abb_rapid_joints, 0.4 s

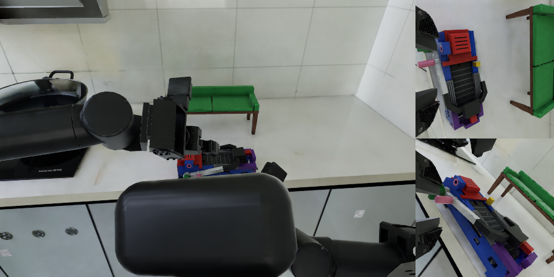R joints -47 -51 76 -141 -90 -31 -65, 460 -35 52, 88 32 -34, -1 -71 -70, 34. L joints -115 41 -96 -119 152 14 66, 492 3 145, 64 -25 -73, -24 -96 12, 55. Camera -67 20 562, 83 -7 -55, -8 -100 0
T_ROB_R: MoveAbsJ [-47.1,-51.0,76.4,-141.5,-89.7,-30.8,-65.0], vmax, fine, tool0;
T_ROB_R: g_MoveTo 34.2;
T_ROB_L: MoveAbsJ [-115.2,40.6,-95.7,-119.2,152.1,14.0,65.9], vmax, fine, tool0;
T_ROB_L: g_MoveTo 55.0;

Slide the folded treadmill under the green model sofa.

T_ROB_R: MoveAbsJ [-51.4,-50.1,76.9,-141.9,-88.9,-24.5,-72.6], vmax, fine, tool0;
T_ROB_R: g_MoveTo 42.2;
T_ROB_L: MoveAbsJ [-117.7,49.7,-95.6,-119.9,151.8,25.0,61.6], vmax, fine, tool0;
T_ROB_L: g_MoveTo 56.1;
